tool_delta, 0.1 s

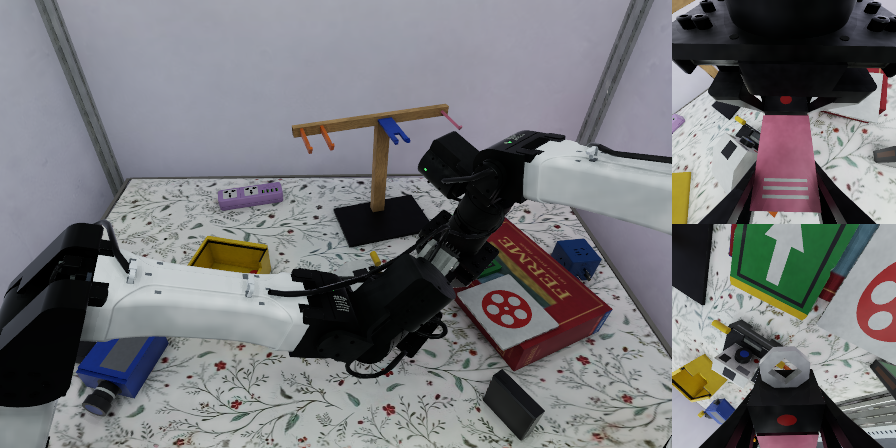R 156 506 465, -20 97 17, 71 26 -65, 50. L 106 503 408, 41 56 72, 74 25 -63, 50. Camera 647, -1 65 76, 100 1 0

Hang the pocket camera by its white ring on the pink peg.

R499501502499499500485 L501502508499500499485
